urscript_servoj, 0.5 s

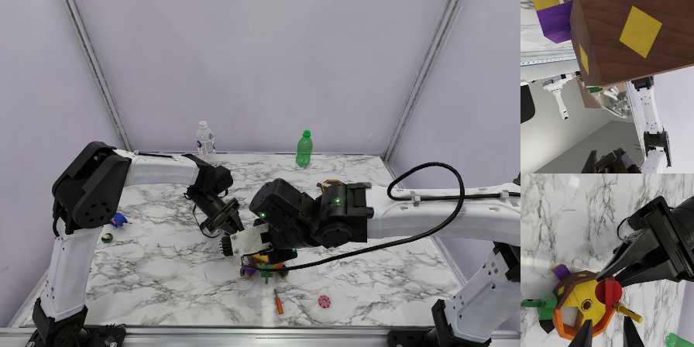R joints 75 94 78 -37 18 -43, 162 2 191, 45 47 -76, 78 21 59, 20. L joints -38 122 88 -62 72 -67, 202 35 133, -61 -72 -32, 68 -69 26, 13. Camera -174 1 659, 77 -1 -64, 0 -100 1
servoj([1.3050, 1.6370, 1.3547, -0.6486, 0.3058, -0.7445]) # right
rq_move(201) # right
servoj([-0.6712, 2.1359, 1.5369, -1.0881, 1.2555, -1.1762]) # left
rq_move(219) # left

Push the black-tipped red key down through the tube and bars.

servoj([1.2891, 1.6764, 1.3408, -0.5862, 0.2991, -0.7558]) # right
rq_move(255) # left
